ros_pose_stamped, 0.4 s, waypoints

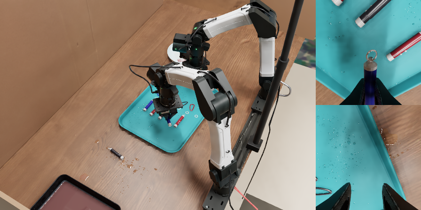R 309 -168 70, -1 0 -100, -51 -86 1, 37. L 301 98 81, 0 0 -100, -72 -70 1, 12. Camera -74 849 1120, 32 -57 -76, -87 -49 0
right_pose: {position: {x: 0.3091, y: -0.1676, z: 0.0698}, orientation: {x: 0.964, y: -0.265, z: -0.004, w: 0.002}}
right_gripper: {position: 0.0374}
left_pose: {position: {x: 0.3008, y: 0.0983, z: 0.0813}, orientation: {x: 0.921, y: -0.389, z: -0.001, w: 0.003}}
left_gripper: {position: 0.0117}

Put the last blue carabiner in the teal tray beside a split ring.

right_pose: {position: {x: 0.3852, y: -0.2875, z: 0.0777}, orientation: {x: 0.996, y: -0.086, z: 0.017, w: 0.000}}
right_gripper: {position: 0.0384}
left_pose: {position: {x: 0.2534, y: 0.0365, z: 0.0972}, orientation: {x: 0.807, y: -0.590, z: 0.024, w: 0.002}}
left_gripper: {position: 0.0049}
